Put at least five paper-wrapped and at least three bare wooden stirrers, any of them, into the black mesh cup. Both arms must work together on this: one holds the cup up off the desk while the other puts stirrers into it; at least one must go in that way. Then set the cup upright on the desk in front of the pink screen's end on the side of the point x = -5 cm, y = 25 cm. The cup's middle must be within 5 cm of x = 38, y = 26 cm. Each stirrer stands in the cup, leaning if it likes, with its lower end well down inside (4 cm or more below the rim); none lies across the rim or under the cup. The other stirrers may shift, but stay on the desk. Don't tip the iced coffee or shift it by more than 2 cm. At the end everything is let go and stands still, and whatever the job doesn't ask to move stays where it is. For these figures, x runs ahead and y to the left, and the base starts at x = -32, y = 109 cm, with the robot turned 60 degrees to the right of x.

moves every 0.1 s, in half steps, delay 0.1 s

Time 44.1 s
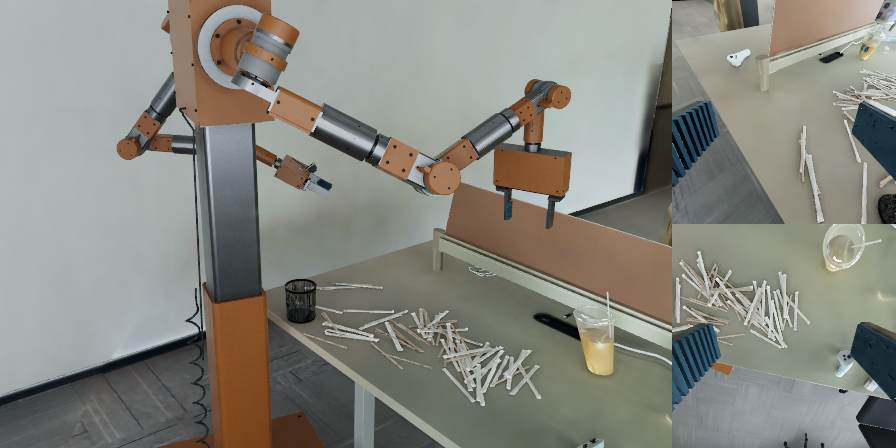C521 R609629603503600503580499440088e546593563 L491653734588545488489494401088e347615744 E500541

R499480502495492507500 L421462407498528488500
R501494503 L424462406498528488500
L424462406498530488500
Re497502514 L423462408498530488500
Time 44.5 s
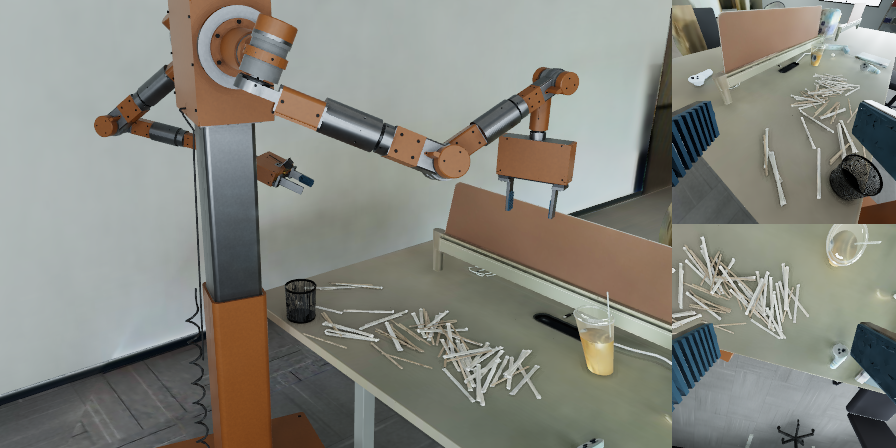C521 R609627603500600501582500443088e549588565 L477645716588537470470494405088e335604751 E500541

Re496502516 L423462408500528489500
L424460406498528488500
L434466419497526490500
L442472431499522491500
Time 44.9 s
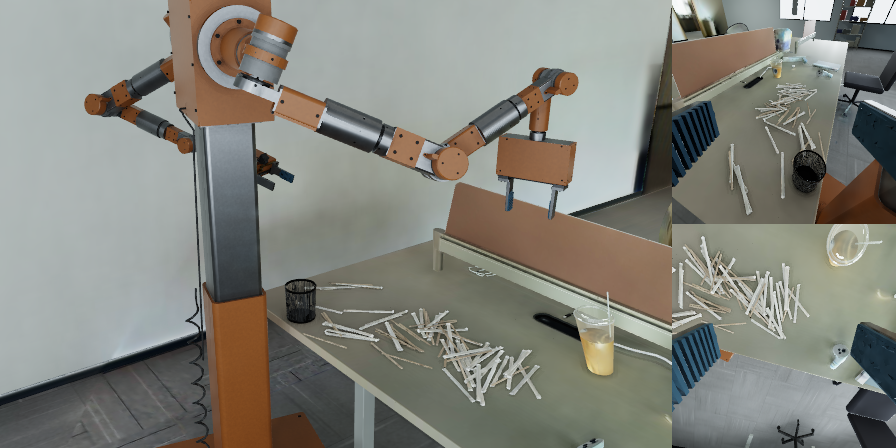C521 R608627603500600501582500443088e549588567 L461636696583528451450498414088e329593759 E500541

L458478450499516493500
L469486464499512497500
L484492481501506498500
Re498500510 L497498497
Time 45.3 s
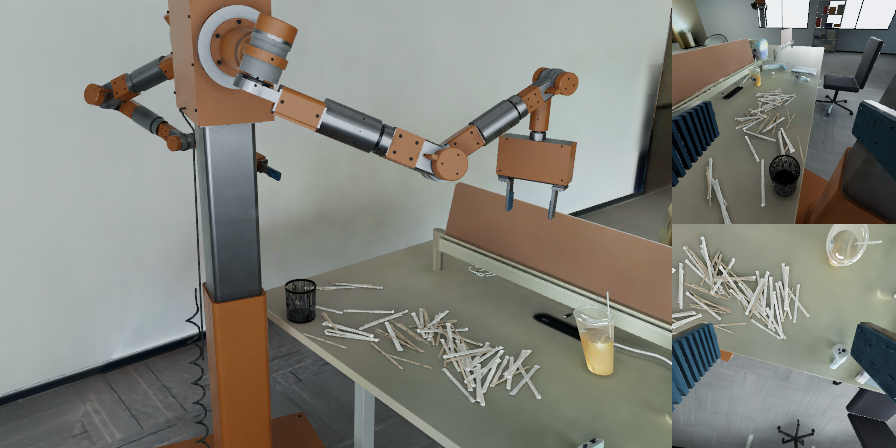C521 R608627603500600501582500443088e549588567 L453632686578524442440500420088e328589763 E500541

Re498500510
hold
hold
hold
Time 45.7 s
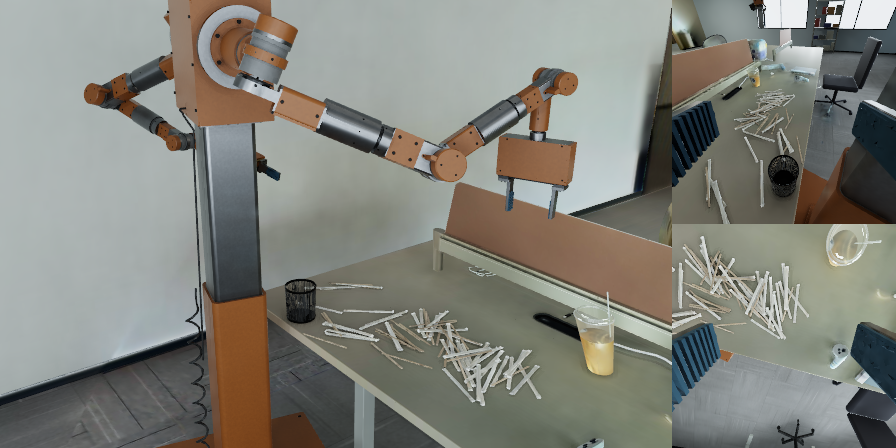C521 R609627603500600501582500443088e548589568 L452632686578524442440500420088e328589763 E500541

hold
R501514498e501512503 L500514500e500514500
R501528498e501526503 L500528500e500528500
R500536500e501532503 L500536500e500536500
R499536502e501534503 L500536500e500536500
R500534500e502534501 L500534500e499536502
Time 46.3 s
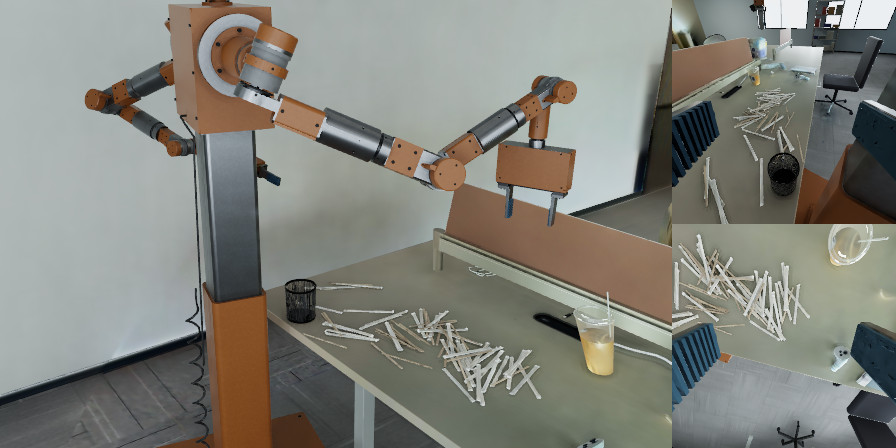C521 R609632603500600501582500443088e548594568 L452636686578524442440500420088e328594763 E500541

R500536500e502534501 L500534500e499536502
R500536500e501534503 L498536499e500536500
R500534500e501532503 L500536500e500536500
R500536500e502532501 L500536500e500536500
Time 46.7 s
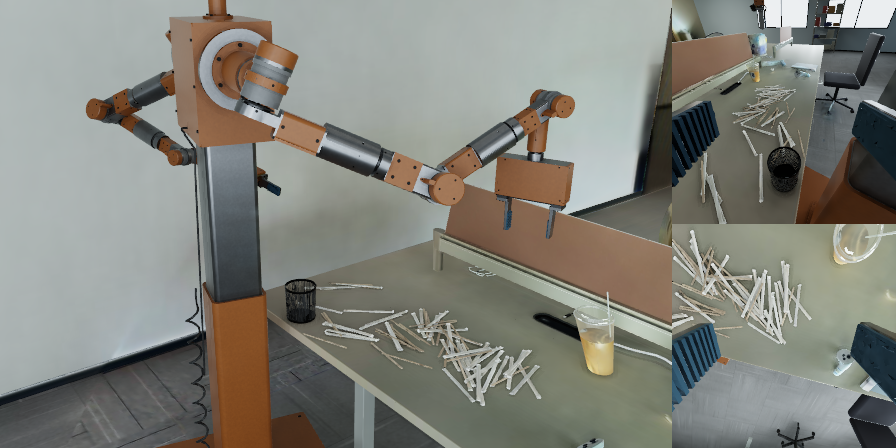C521 R608640603500600501582500443088e548602568 L453645686578524442440501420088e328602763 E500541

R500536500e502534501 L500534500e500536500
R501536498e501534503 L500534500e500536500
R500536500e501534503 L500536500e500536500
R499534502e502532501 L500536500e500536500
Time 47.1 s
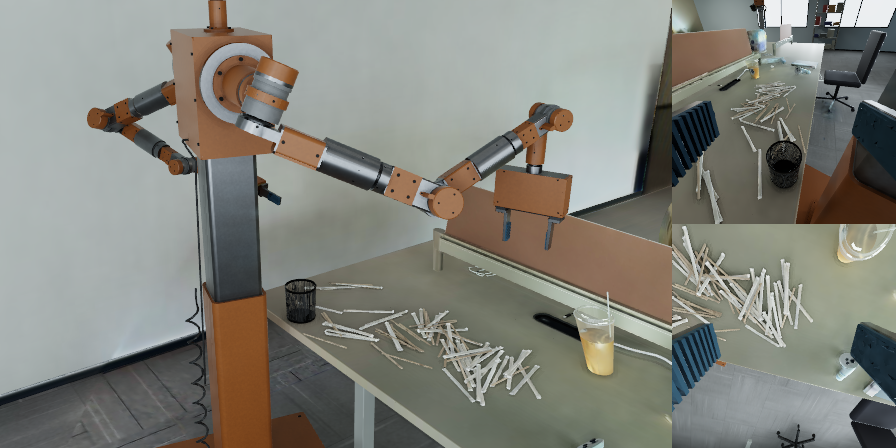C521 R609647603500600501582500443088e548609568 L453652686578524442440500420088e328609763 E500541

R500534500e502532501 L500534500e500536500
R501536498e501534503 L500534500e500536500
R500536500e501534503 L500536500e500536500
R502534501e501532503 L500536500e500536500
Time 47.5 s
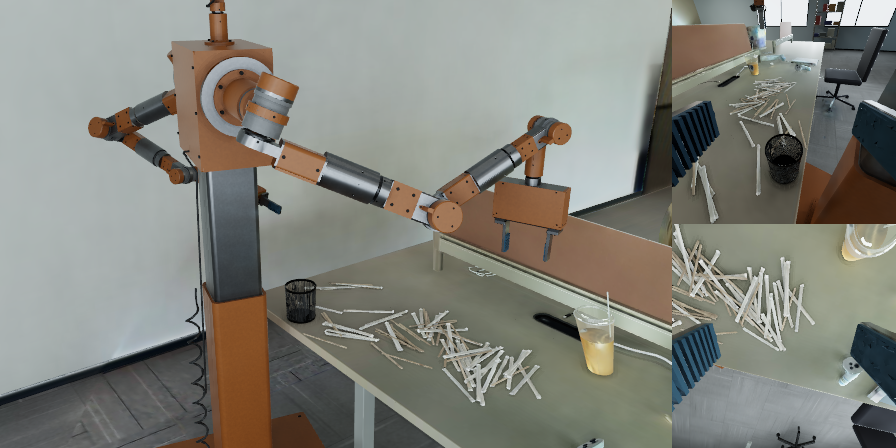C521 R608653603500600501582500443088e548615568 L453658686578524442440500420088e328615763 E500541

R502536501e502534501 L500534500e500536500
R500536500e502534501 L500534500e500536500
R500534500e501534503 L500536500e500536500
R500534500e501534503 L500536500e500536500
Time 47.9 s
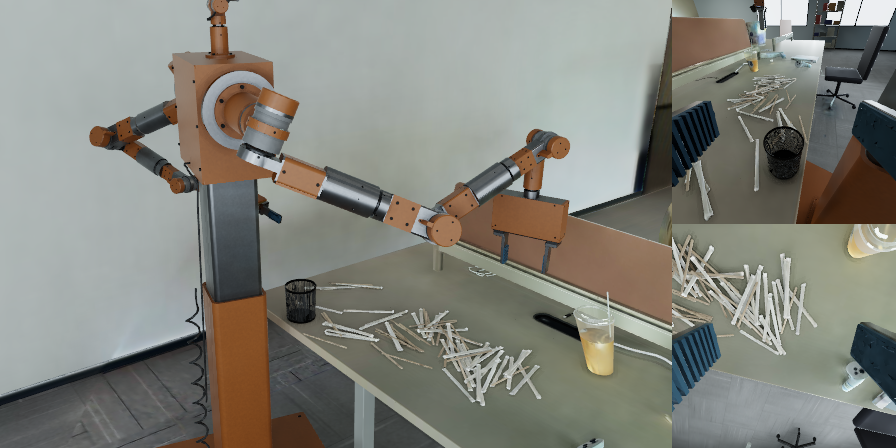C521 R608661603500600501582500443088e548623568 L453665686578524442440500420088e328623763 E500541

R500536500e502534501 L500536500e500536500
R500536500e502534501 L500536500e500536500
R501536498e502534501 L500534500e500536500
R500536500e502534501 L500534500e500536500
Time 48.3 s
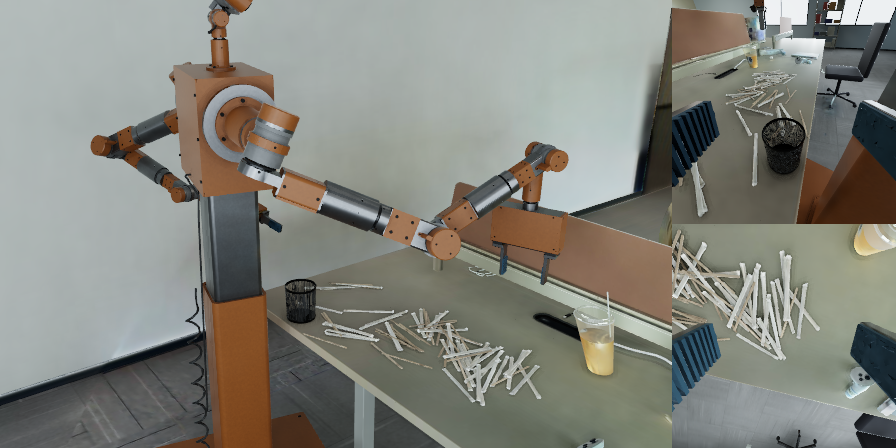C521 R608667603500600501582500443088e548629568 L453672686578524442440500420088e328629763 E500541

R500536500e501534503 L500536500e502536501
R500534500e501534503 L500536500e502536501
R500534500e502534501 L500534500e500536500
R500536500e502534501 L500534500e500536500
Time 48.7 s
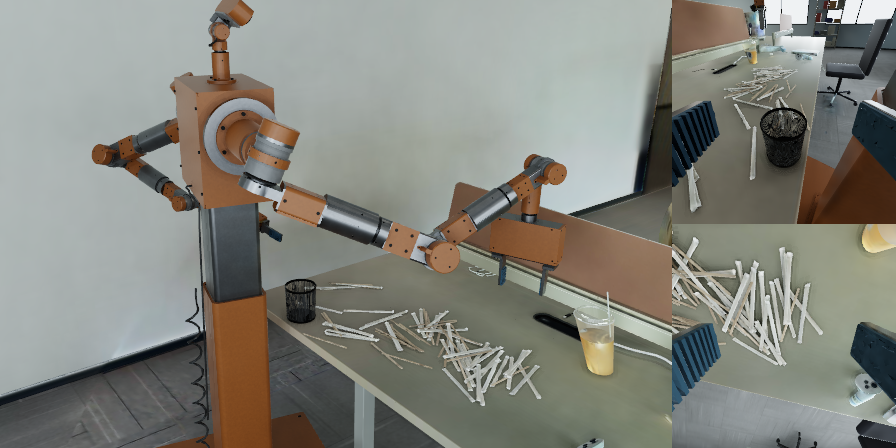C521 R608675603500600501582501443088e548636568 L453679686578524442440500420088e328636763 E500541

R500536500e501534503 L500536500e500536500
R500536500e501534503 L500536500e500536500
R500534500e502534501 L500536500e500536500
R500534500e502534501 L500534500e500536500
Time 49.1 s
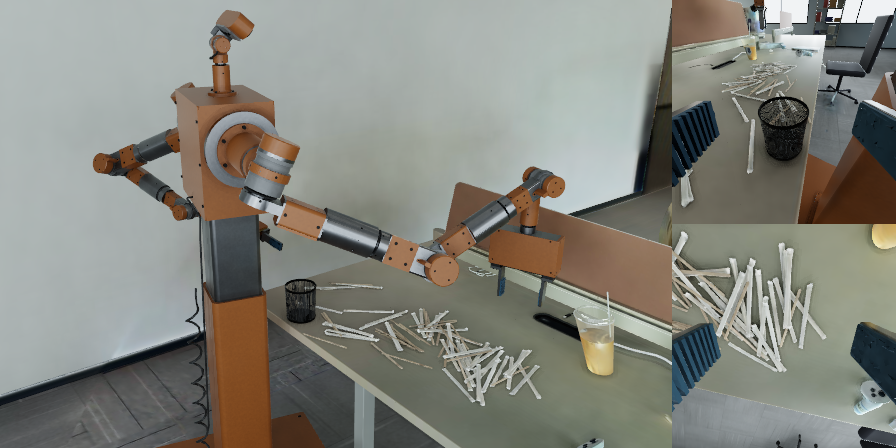C521 R608682603500600501582501443088e548643568 L453686686578524442440500420088e328643763 E500541

R500536500e501534503 L500534500e500536500
R500536500e499534502 L500536500e500536500
R500536500e502532501 L500536500e500536500
R500536500e502532501 L500536500e500536500
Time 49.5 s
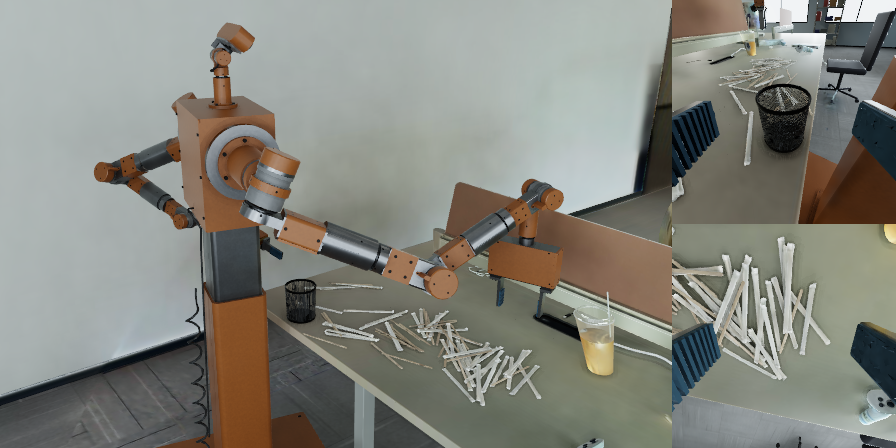C521 R608688603500600501582501443088e548650568 L453693686578524442440500420088e328650763 E500541

R500534500e501534503 L500536500e500536500
R500534500e501534503 L500534500e500536500
R500524500e502522501 L500522500e500524500
R500512500e502510501 L500512500e500512500
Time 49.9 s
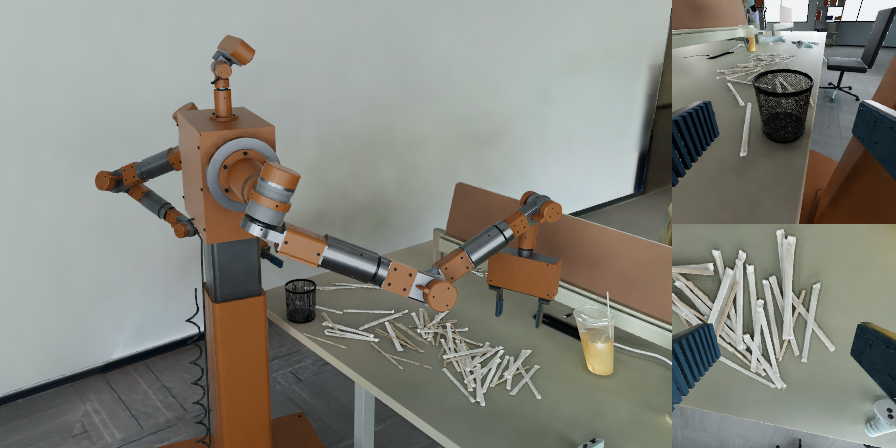C521 R608695603500600501582501443088e548656568 L452699686578524442440500420088e328656763 E500541

R500506500e501504503 L500506500e500508500
R500506500e501506503 L500506500e500508500
R500506500e504506502 L500506500e499510502
R500506500e504506502 L500506500e499510502
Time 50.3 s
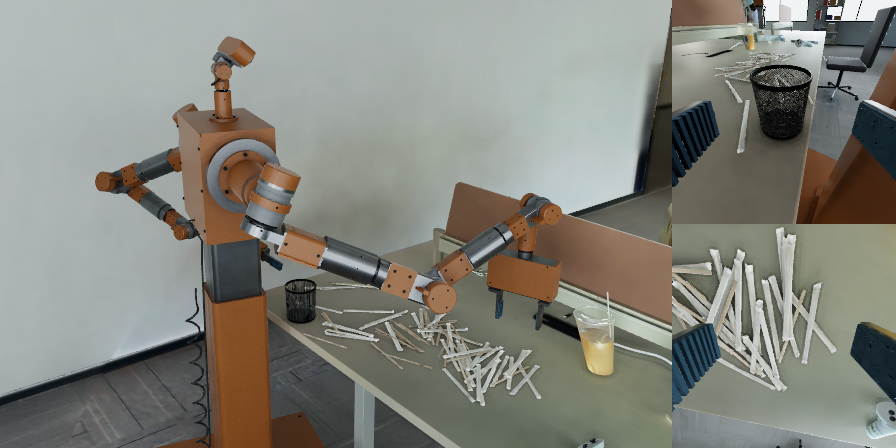C521 R608696603500600501582500443088e548657568 L452701685578524442440500420088e328657763 E500541

R500506500e504508502 L500506500e499512502
R500506500e506510502 L500506500e497514501
R503508499e504508502 L500506500e500510500
R500506500e502504501 L500506500e500508500
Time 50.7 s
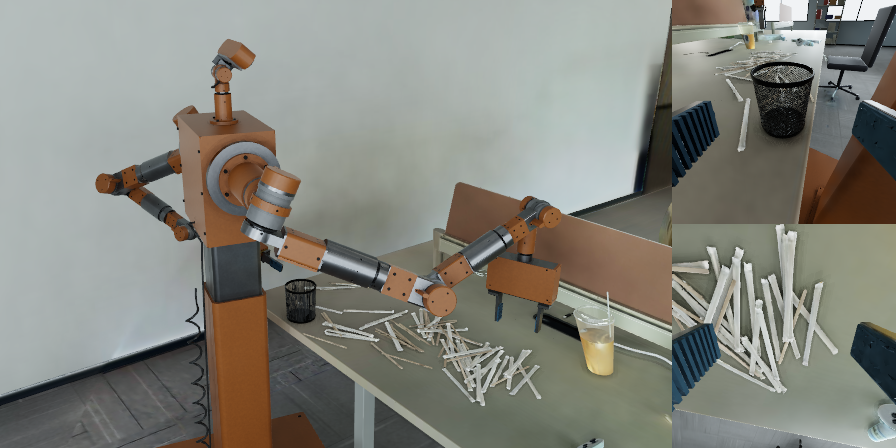C521 R608698603500600501582501443088e548659568 L452701686578524442440500420088e328658763 E500541

R500504500e504506502 L500506500e500510500
R500506500e504508502 L500506500e499510502
R500506500e504508502 L500506500e499512502
R500506500e504510502 L500506500e497514501
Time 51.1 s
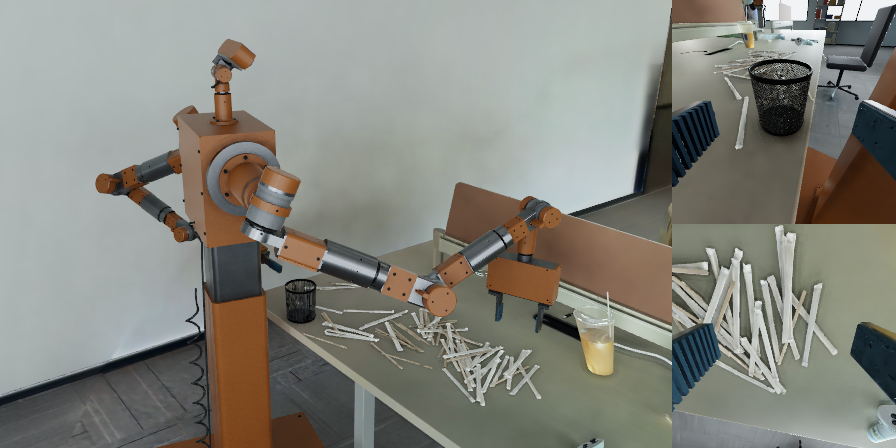C521 R608698603500600501582500443088e548659568 L452703685578524442440500420088e328659763 E500541

R502508501e504508502 L500508500e500510500
R500506500e502506501 L500506500e500508500
R500506500e502506501 L500506500e500508500
Re504506502 Le499508502
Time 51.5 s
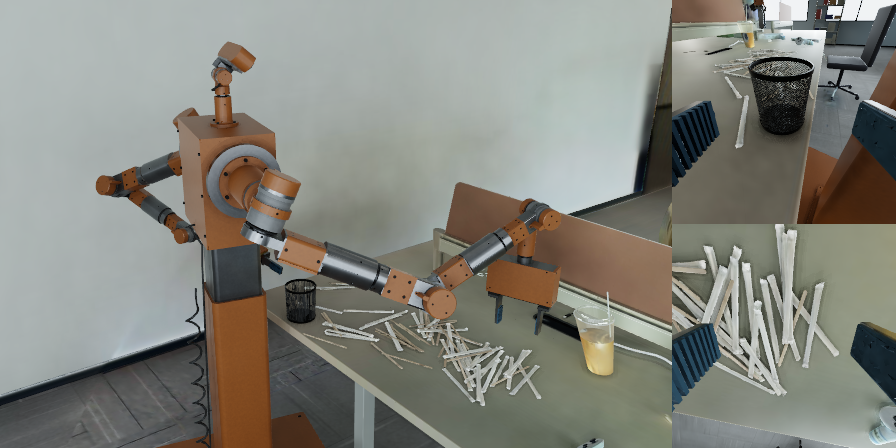C521 R608699603500600501582500443088e548660568 L452704685578524442440500420088e328660763 E500541

Re504504502 Le497508501
Re504504502 Le497508501
Re504504502 Le497508501
Re504504502 Le499508502
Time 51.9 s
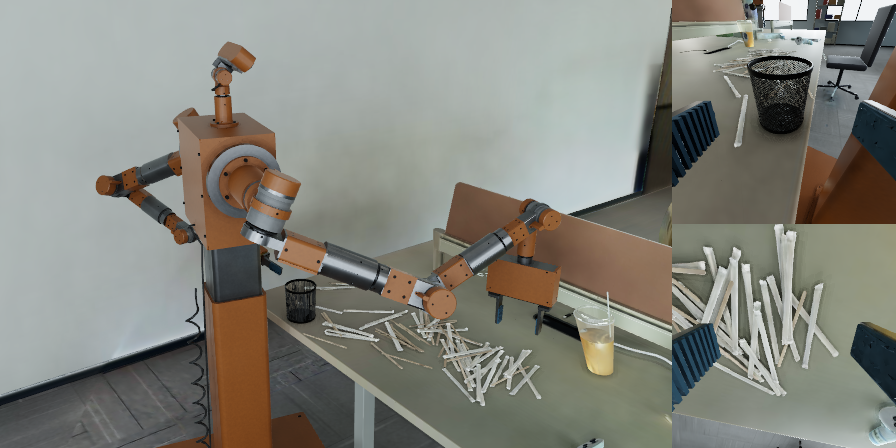C521 R609699603500600501582500443088e548660568 L452704685577524442440500420088e328660763 E500541

hold
hold
hold
hold
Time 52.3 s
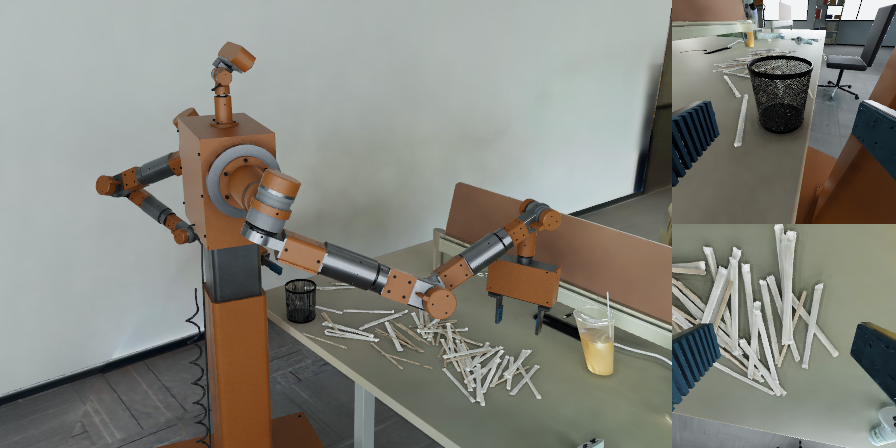C521 R609699603500600501582500443088e548660568 L452704685578524442440500420088e328660763 E500541

L509508495
L520516489
L534528481
L544534477
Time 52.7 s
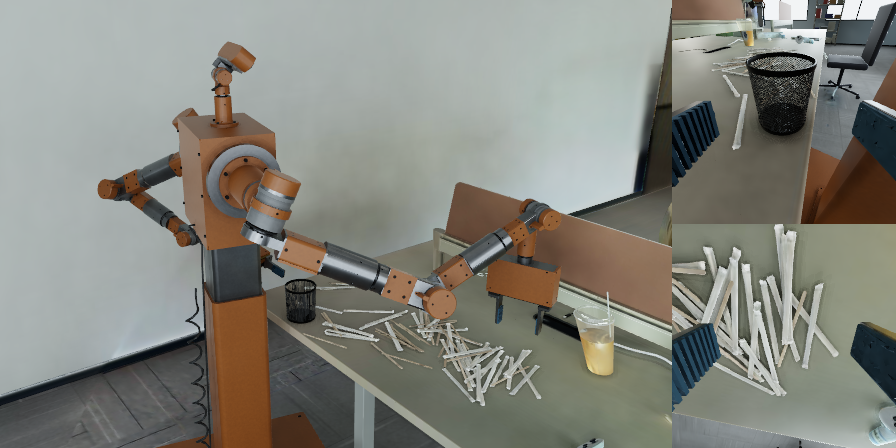C521 R609699603500600501582500443088e548660568 L455707684578524442440500420088e330664762 E500541

L541528480
L532522485
L518512492
L507502499
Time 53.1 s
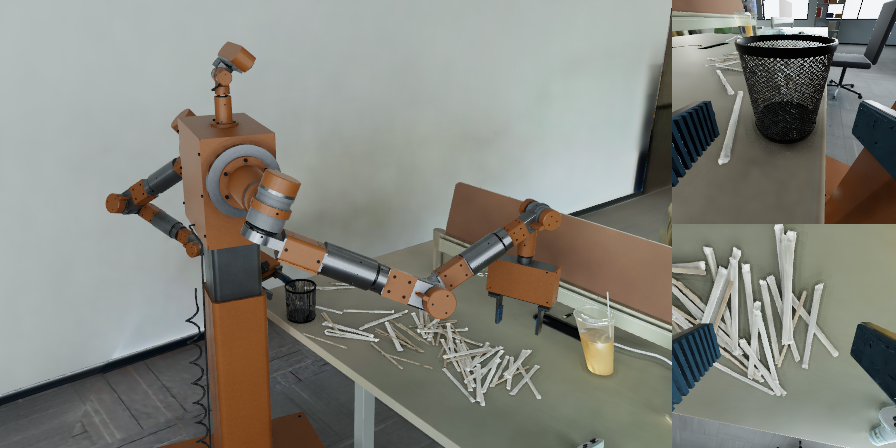C521 R609699603500600501582500443088e548660568 L462712680578524442440500420088e336673758 E500541

hold
hold
L510504491
L520506482
L536506469
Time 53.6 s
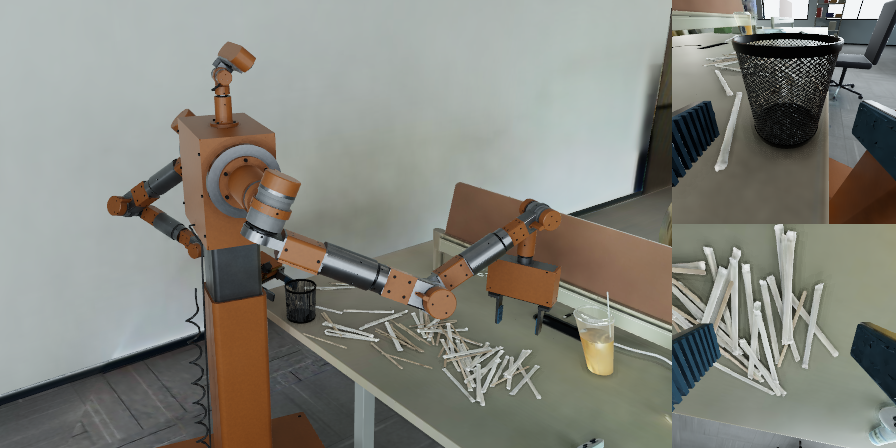C521 R609699603500600501582500443088e548660568 L464713679578524442440500420088e338675756 E500541

L548506461
L546500467
L538498475
L530500480
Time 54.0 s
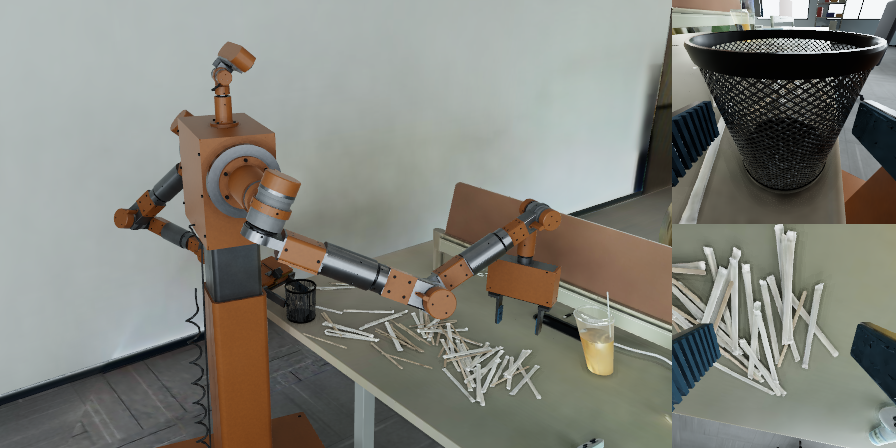C521 R609699603500600501582500443088e548660568 L472714672578525442440499420088e345683750 E500541

L527500483
L521500487
L515498489
L507500494
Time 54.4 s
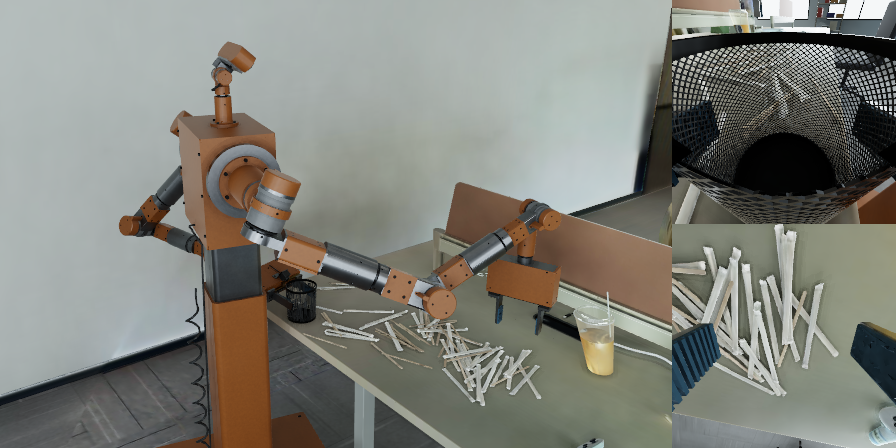C521 R609699603500600501582500443088e548660568 L477714668578524442440500420088e349687747 E500541

hold
hold
hold
R500500500500500500460 L500502500500500500486
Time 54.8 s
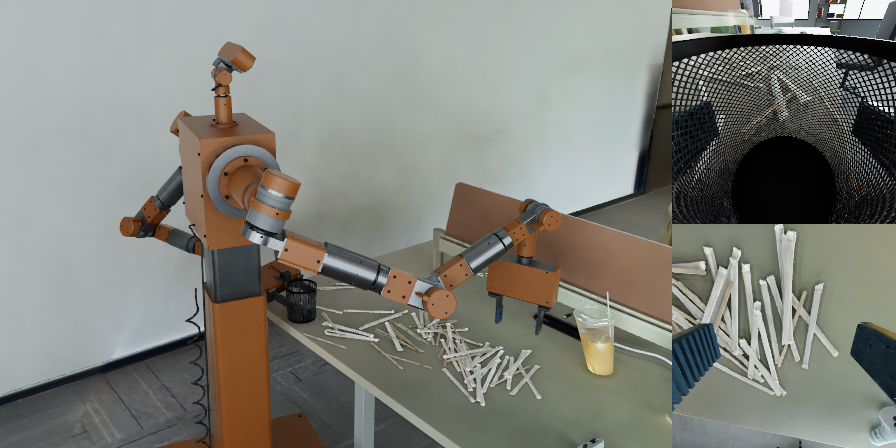C521 R609699603500600501582500443088e548660568 L478714668578524442440500420088e350688746 E500541

R500500500500500500460 L502500501500500500486
R500502500499500502460 L500502500500500500488
R500502500500500500467 L500502500500500500488
R498500499500500500479 L500502500500500500488
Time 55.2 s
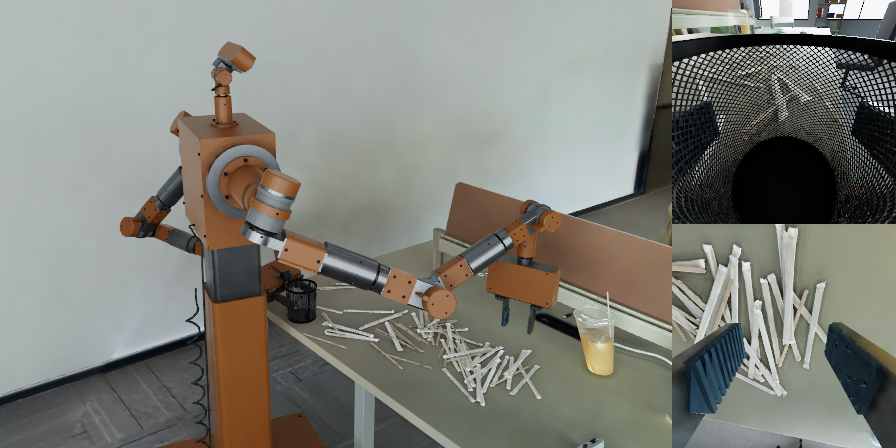C521 R608700603499600501582501443047e548660568 L478714668578524442440500420088e350688746 E500541

R500500500500500500492
hold
hold
hold
